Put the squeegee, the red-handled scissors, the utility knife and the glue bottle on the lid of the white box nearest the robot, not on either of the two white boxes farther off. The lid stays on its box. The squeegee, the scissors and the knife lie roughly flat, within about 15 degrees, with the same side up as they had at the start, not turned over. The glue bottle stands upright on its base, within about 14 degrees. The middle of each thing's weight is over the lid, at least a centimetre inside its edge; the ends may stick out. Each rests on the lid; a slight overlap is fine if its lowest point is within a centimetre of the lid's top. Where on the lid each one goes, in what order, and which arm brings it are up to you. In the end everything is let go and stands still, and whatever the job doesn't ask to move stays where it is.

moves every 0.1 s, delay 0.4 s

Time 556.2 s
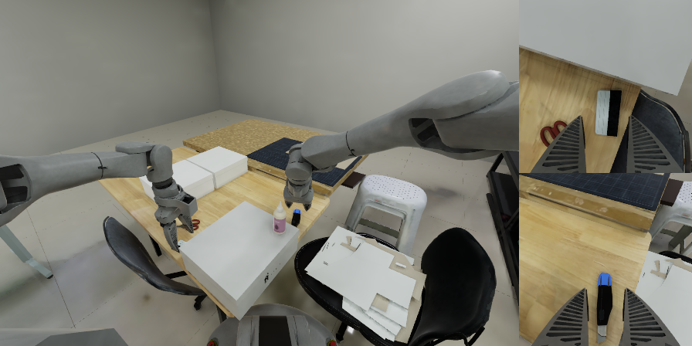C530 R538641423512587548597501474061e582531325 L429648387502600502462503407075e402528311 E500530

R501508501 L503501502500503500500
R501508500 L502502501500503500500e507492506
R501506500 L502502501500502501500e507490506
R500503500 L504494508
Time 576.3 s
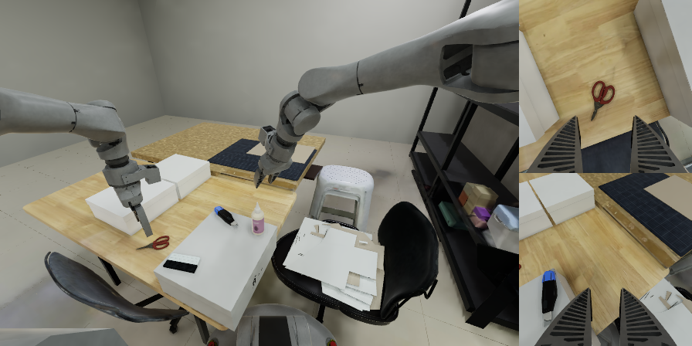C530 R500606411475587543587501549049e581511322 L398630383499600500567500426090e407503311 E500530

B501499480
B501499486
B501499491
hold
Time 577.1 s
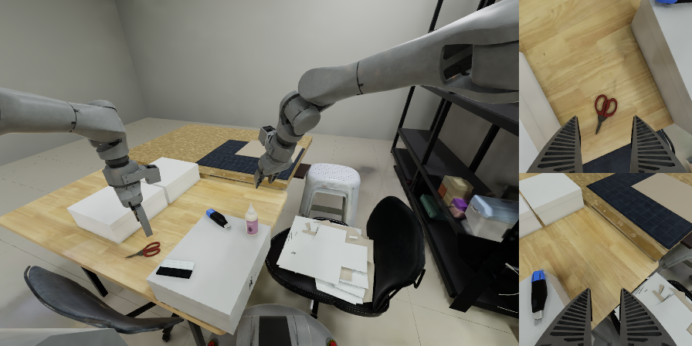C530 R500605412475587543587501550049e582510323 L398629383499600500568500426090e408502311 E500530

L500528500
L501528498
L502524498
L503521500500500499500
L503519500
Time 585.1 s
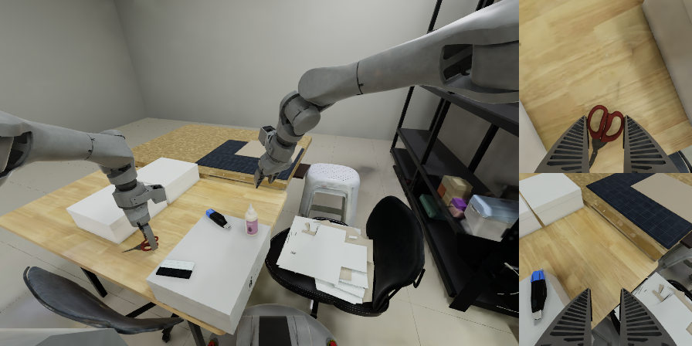C530 R500604412475587543587501550049e582510323 L398648383500600500569500428061e410514315 E500530

L498500499
hold
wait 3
L503484500
L506468499
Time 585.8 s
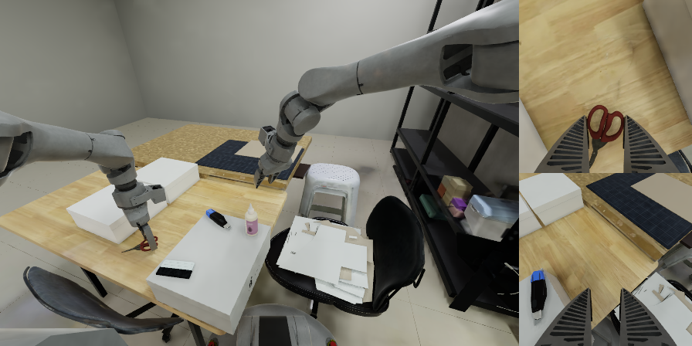C530 R500604412475587543587501550049e582510323 L398648383500600500569500428061e410513315 E500530

L518459498
L529458495
L534468495
L534477495
L532482494
L533485493
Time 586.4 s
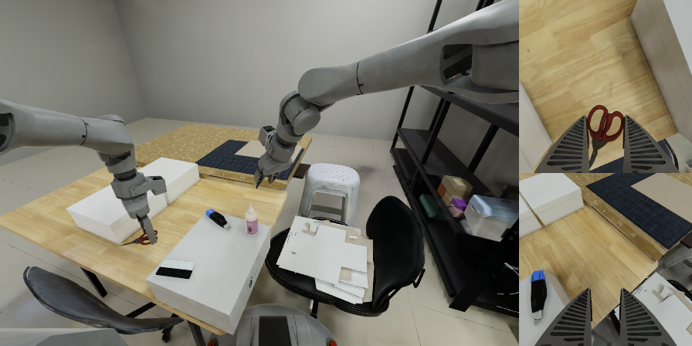C530 R500604412475587543587501550049e582510323 L403637381499600499569500428061e408506312 E500530

L535488493
L535491492
L536493491
L536495489
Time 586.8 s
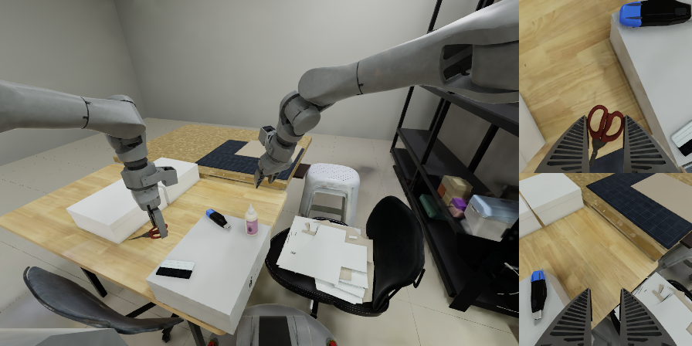C530 R500604412475587543587501550049e582510323 L415628378499600500569501428061e407499310 E500530

L535496489
L535499489e513494507
L534501489e515493509
L532496497
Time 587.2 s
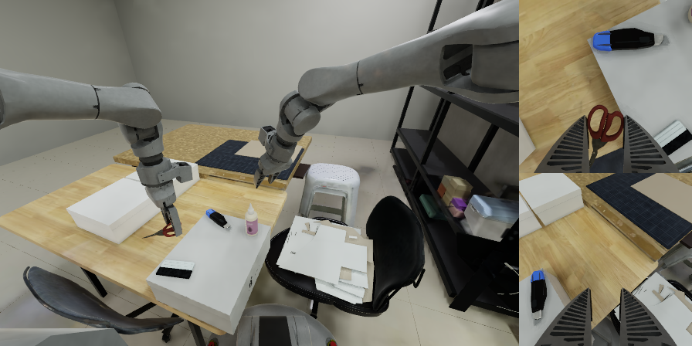C530 R500604412475587543587501550049e582510323 L429623375499600501570501428061e408497310 E500530

L524498497
L516507495
L513511496e513496506
L512511497e514492506
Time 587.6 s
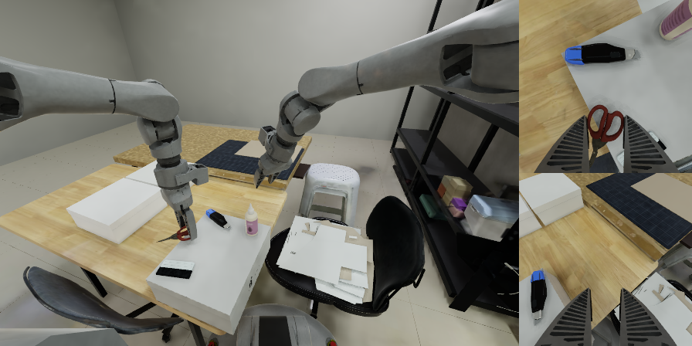C530 R500605412475587543587501550049e582510323 L442623371499600500570500428061e412496312 E500530

L513503506
L511504503
L508506500
L508506499e513491503
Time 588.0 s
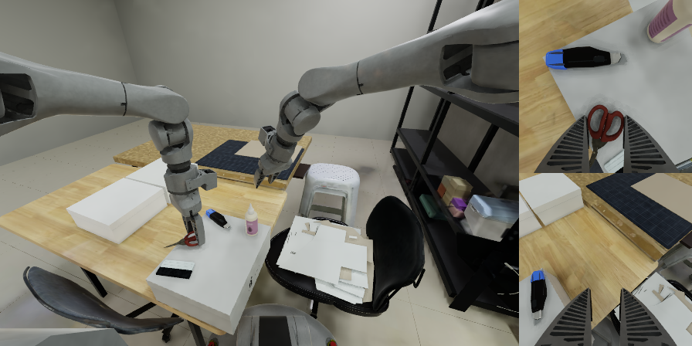C530 R500605412475587543587501550049e582510323 L448626368499600498569500428061e415496314 E500530

L508505500e515488503
L511498507
L510501503
L505502501
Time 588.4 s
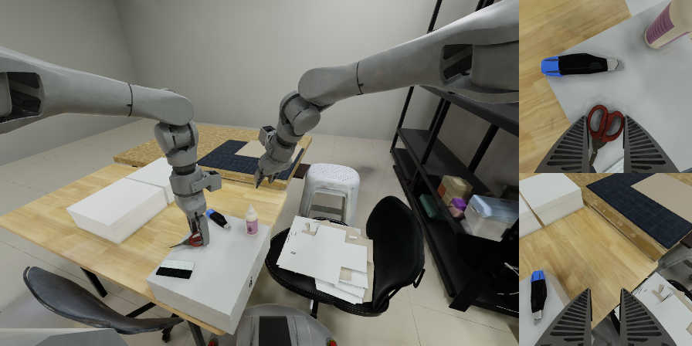C530 R500605412475587543587501550049e582510323 L450629368498600499569500428061e417495315 E500530

L504502500e505497501
L503501500e505497501
L505498503
L505499501
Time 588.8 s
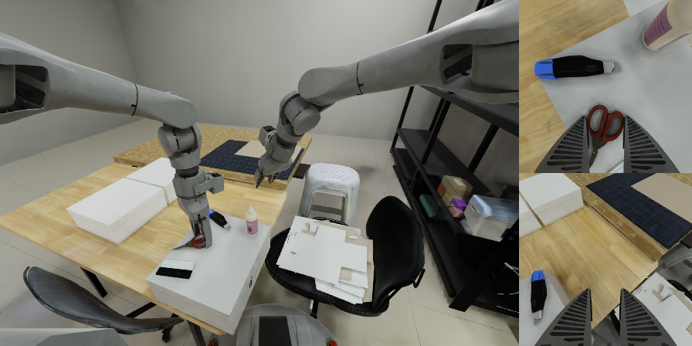C530 R500605412475587543587501550049e582510323 L452629368499600500569501428061e421493316 E500530

L504500500
L504500500
L504500500
L504500500
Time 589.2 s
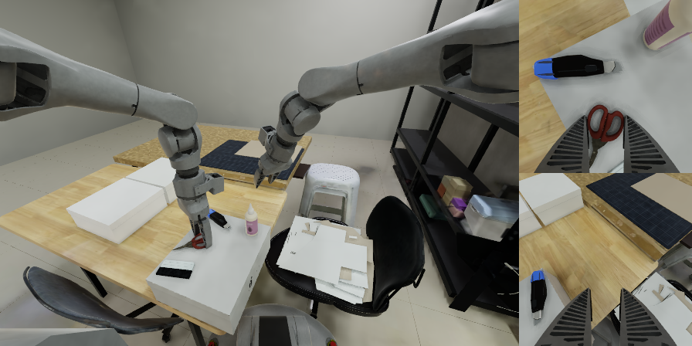C530 R500605412475587543587501550049e582510323 L452630368499600500569501428061e422492316 E500530

L504500500
L503500500
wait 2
L501500500500500500517
L501499500500500500517
L501497500500500500511
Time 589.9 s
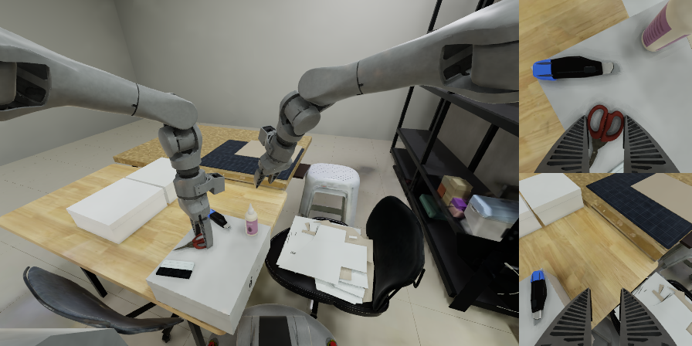C530 R500605412475587543587501550049e582510323 L453630368499600500569500428061e422492316 E500530

L500494500e508489499
L499488499e508484497
L503479503
L496472499
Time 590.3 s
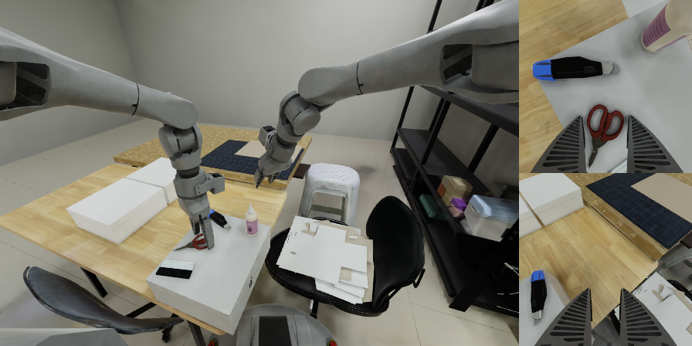C530 R500605412475587543587501550049e582510323 L453629368499600500569500428076e422491316 E500530

L487466494
L477466493
L472468492e488475478
L482481495e496482486
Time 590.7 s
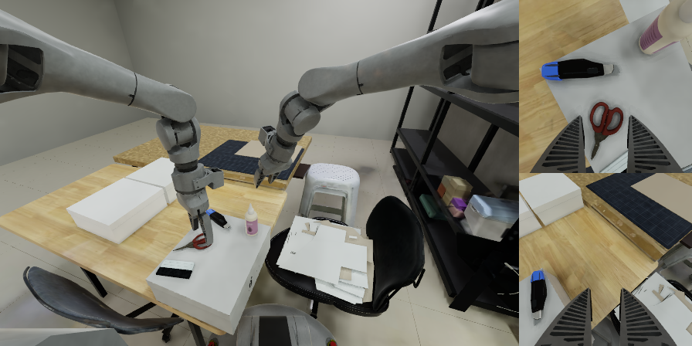C530 R500605412475587543587501550049e582510323 L452624368499600500569500428076e423486314 E500530

L497489505
L500498502
hold
hold
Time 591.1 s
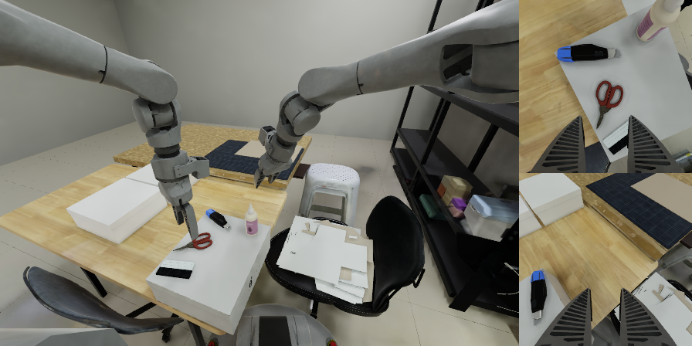C530 R500605412475587543587501550049e582510323 L444613364499600499570500428076e419479308 E500530

hold
hold
hold
hold
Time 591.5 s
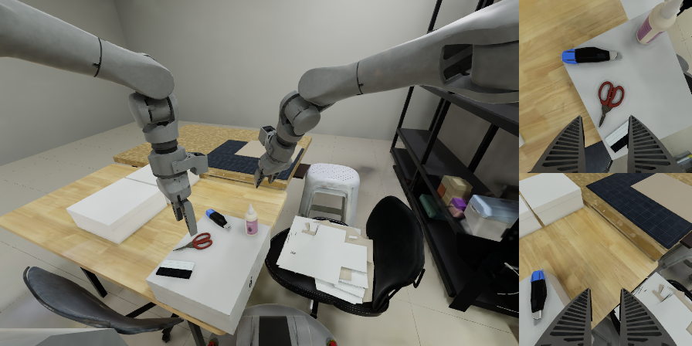C530 R500605412475587543587501550049e582510323 L444611365499600500569500428076e419477306 E500530

hold
hold
hold
hold
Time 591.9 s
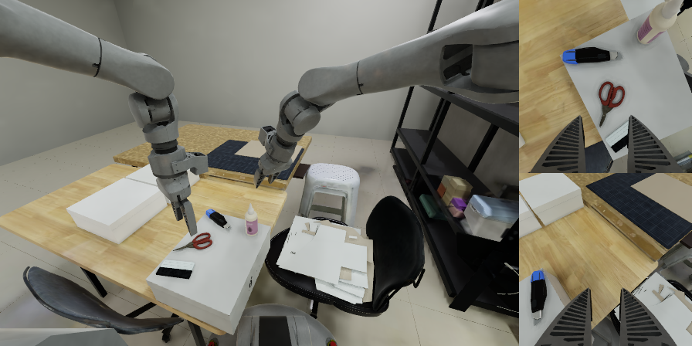C530 R500605412475587543587501550049e582510323 L443611365499600500569500428076e419477306 E500530

hold
hold
hold
hold
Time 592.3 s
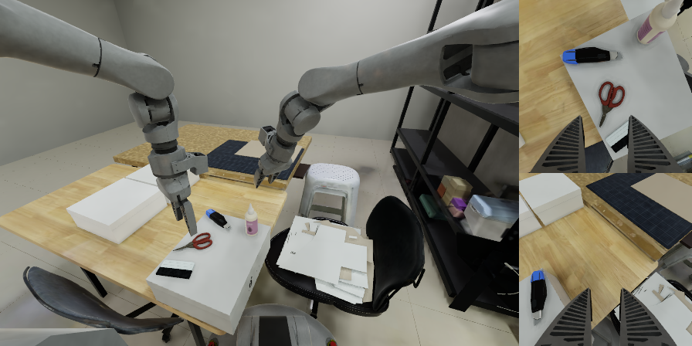C530 R500605412475587543587501550049e582510323 L443611365499600500569500428076e419477306 E500530

done
